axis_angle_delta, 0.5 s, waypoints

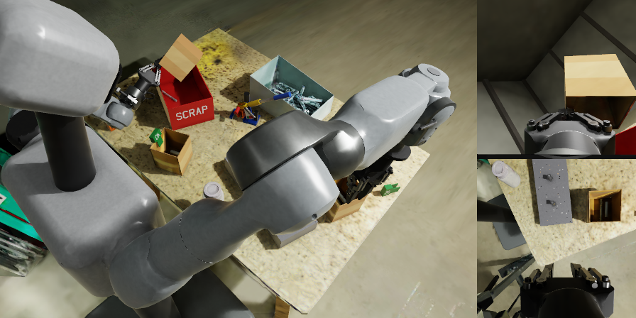R 450 -366 339, -14 3 -99, 93 -35 -14, 35. L 533 509 241, 92 22 32, 38 -70 -61, 2. Camera -48 -480 1045, 43 44 -79, 71 -70 0

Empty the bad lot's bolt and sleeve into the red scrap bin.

right position: 0.0 0.0 0.0; rotation: 0.95 0.27 0.16 0.3; gripper: 3.6
left position: 6.8 -18.9 3.5; rotation: 0.59 0.03 -0.81 31.5; gripper: 0.0
